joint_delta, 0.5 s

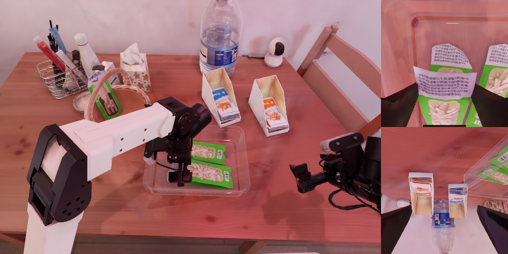R joints -14 47 37 -38 -24 -22, 253 -295 168, 67 22 -71, -30 95 1, 88. L joints -45 123 102 -67 -1 -132, 302 13 55, -1 -2 -100, 100 -4 -1, 67. Camera -20 0 696, 59 -2 -80, -3 -100 0

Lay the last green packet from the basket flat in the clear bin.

R500500500500500500499 L502498506487486507510
